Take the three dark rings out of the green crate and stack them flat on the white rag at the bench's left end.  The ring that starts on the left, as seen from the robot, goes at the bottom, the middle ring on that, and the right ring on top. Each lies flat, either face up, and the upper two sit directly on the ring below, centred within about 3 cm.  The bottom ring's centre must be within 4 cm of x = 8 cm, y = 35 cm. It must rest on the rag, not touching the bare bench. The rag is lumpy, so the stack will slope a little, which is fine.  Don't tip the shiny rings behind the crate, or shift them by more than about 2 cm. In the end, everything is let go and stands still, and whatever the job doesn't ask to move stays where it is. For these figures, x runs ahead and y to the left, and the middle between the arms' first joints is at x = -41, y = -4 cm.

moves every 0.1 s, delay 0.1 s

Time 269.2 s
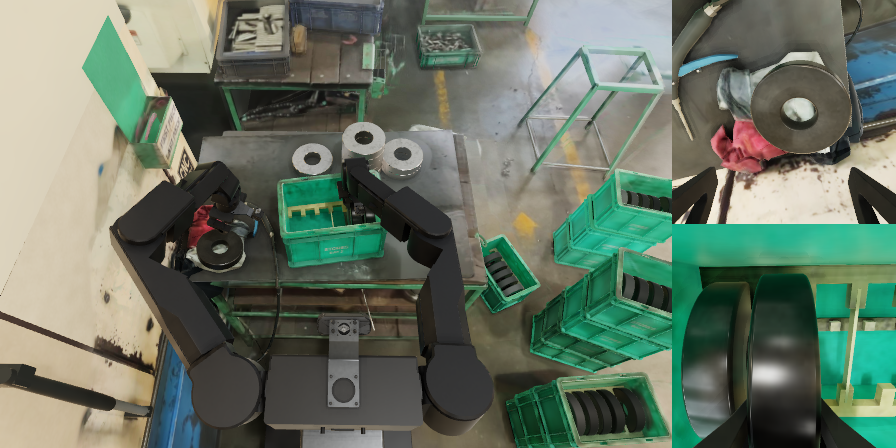C559 R514771425502599488401501487031e557704369 L419761407483598501473496404084e401677352

R498493502
R498493502
R499493502
R499493502
R499493502
R499493502
R499493502
R499493502
R498493502
R499493502
R499490501e507498500
R499484499504499502490e515498499
R498481497505498503490e520499499
R498485498504498503490e515498499
R497491499502499502490
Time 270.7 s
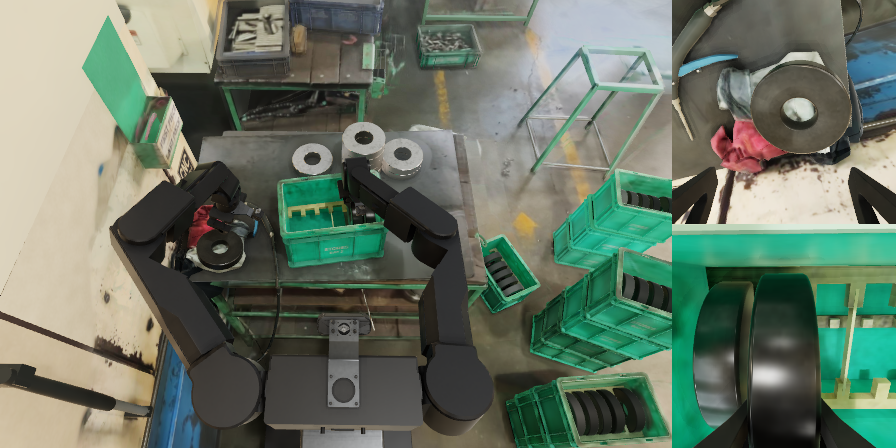C559 R515768425502600491401501486031e560704369 L419761407483598501473496404084e401677352

R500487501e509499499
R497488500502498502490
R497491502502499503490
R498494501
R498494500
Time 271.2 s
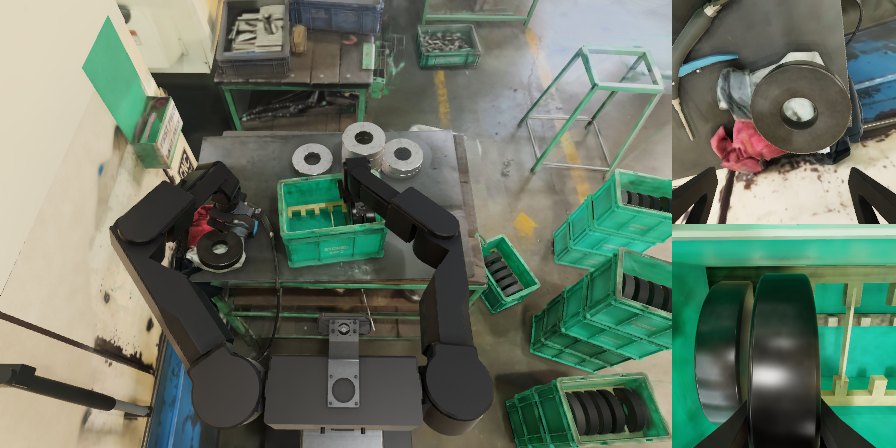C559 R515767425502600492401501487031e561704369 L419761407483598501473496404084e401677352

R497494500
R497494500
R497495500
R497495500
R497494500
R497494500
R497494500
R497494500
R496491499502499501490e505499500
R496486498505499502490e511499499
R496483497506499503490e514499499
R496486498504498503490e511499499
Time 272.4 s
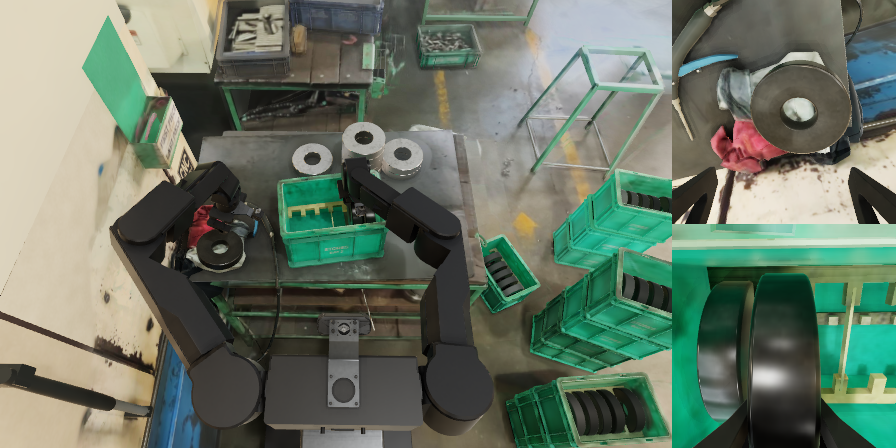C559 R514766424502600495401501487031e562704369 L419761407483598501473496404084e401677352

R496490500502498502490
R495491501
R495491501
R495491501502499502490
R495492501502499502490
R495492501502499502490
R495491501502499502490
R495491501502499502490
R495491501502499502490
R495491501502499502490
R495491501502499502490
R495491501502499502490
R495492501502499502490
R495488501504498502490e505499499
R494482500506498503490e510499499
R494480499507498503490e512499498
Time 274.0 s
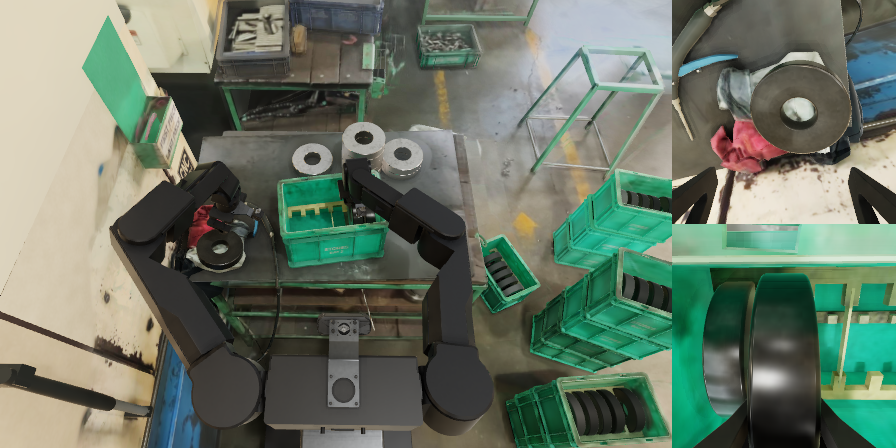C559 R515764423502600497401501487031e565704369 L419761407483598501473496404084e401677352

R495484499505498503490e509499499
R495489500503498503490
R495490501502499503490
R495490500502499503490
R495490501502499503490
R495490500502499503490
R495491501501499503490
R495491501501499503490
R495490501502499503490
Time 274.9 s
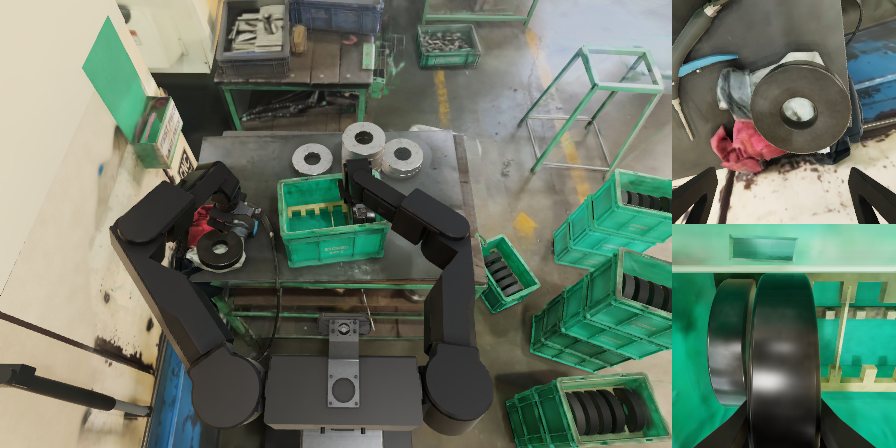C559 R514762423501600500401501486031e567704368 L419761407483598501473496404084e401677352

R496491501502500502490
R496491501502499502490
R495491501502499503490
R495491501502499502490
R495491501502499502490
R496487502503499503490e505499499
R497481502505499504490e510499498
R498478502506500505490e513499498
